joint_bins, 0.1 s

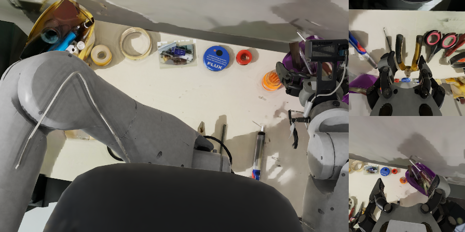R joints -88 -80 92 -126 -77 -4 63, 462 -237 220, 81 14 -57, 16 -99 -1, 121. L joints -4 -98 40 -96 73 -45 -28, 231 -49 45, 9 -3 -100, -1 100 -4, 58. Camera 183 -1 1047, 16 2 -99, 14 -99 0

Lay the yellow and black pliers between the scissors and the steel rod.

128 128 128 128 128 128 128 255 131 127 131 132 131 131 130 35
